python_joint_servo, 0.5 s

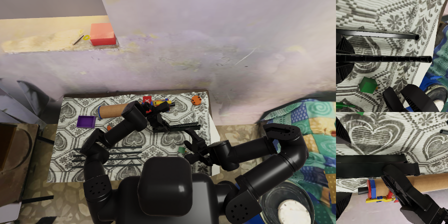R joints -119 -58 163 -156 -30 39 -39, 312 -116 119, 65 51 -56, 65 1 76, 76. L joints -48 27 -54 -110 11 75 -72, 360 -21 92, -28 -58 -77, -93 -4 37, 15. Camera 72 -13 1153, 35 -1 -94, -4 -100 -1
right.servo_j([-2.083, -1.015, 2.848, -2.721, -0.517, 0.682, -0.686])
right.gripper.move(0.076)
left.servo_j([-0.835, 0.480, -0.941, -1.920, 0.197, 1.311, -1.257])
left.gripper.move(0.015)

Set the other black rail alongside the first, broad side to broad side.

right.servo_j([-2.507, -1.145, 3.082, -2.542, -0.575, 0.277, -0.074])
left.servo_j([-0.598, 0.563, -0.934, -2.179, 0.045, 1.233, -0.958])
left.gripper.move(0.000)
